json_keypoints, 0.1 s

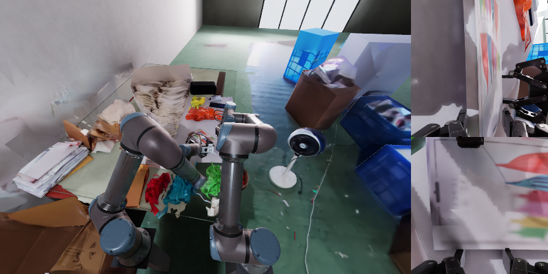R 713 -147 13, -15 12 -98, 66 75 0, 53. L 598 -70 56, 60 -53 -60, 45 -40 80, 49. Camera -129 -55 923, 69 3 -72, 5 -100 1
{"right": {"points": [730.6, -161.5, 130.9, 688.7, -173.9, 13.4, 736.5, -119.1, 13.0]}, "left": {"points": [526.2, -6.1, 128.2, 613.2, -83.8, 83.7, 582.3, -55.9, 28.3]}}

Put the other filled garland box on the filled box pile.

{"right": {"points": [730.5, -161.4, 131.1, 688.5, -173.9, 13.6, 736.4, -119.0, 13.2]}, "left": {"points": [536.4, -16.8, 132.6, 622.1, -93.2, 87.3, 597.4, -70.7, 39.9]}}
